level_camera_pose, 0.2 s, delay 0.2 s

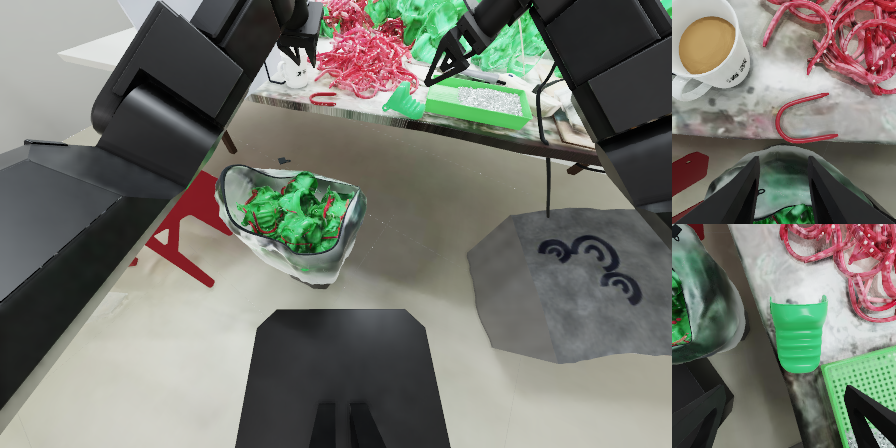R 223 183 488, -38 89 27, 59 1 80, 88. L -70 188 559, 10 89 44, 97 1 -22, 35. Base. Camera 290, 1 86 51, 100 -1 0
R556546372462589527559501580088 L483547390510589544597501478035 B500500500

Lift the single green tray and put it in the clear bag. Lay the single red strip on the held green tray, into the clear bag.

L483547390510589544597501478036 B520502500
